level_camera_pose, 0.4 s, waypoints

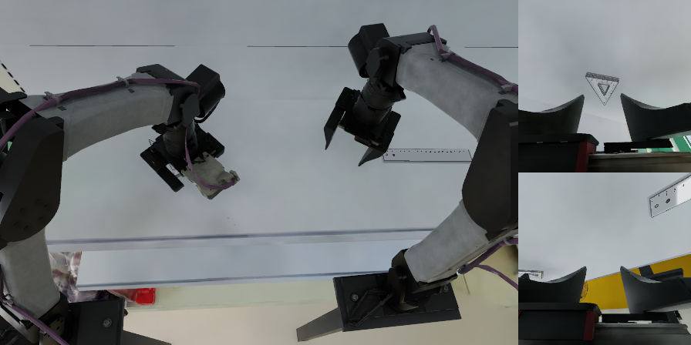R 210 626 381, -2 100 7, 88 5 -47, 71. L -138 673 379, -1 100 1, -69 0 -72, 75. Camera 713, 5 89 46, 100 -5 0
R553657345498600507588505453071 L466668345499600501431500428075

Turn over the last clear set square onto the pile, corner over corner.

R553657345498600507588505453072 L466660344499600501430500428076
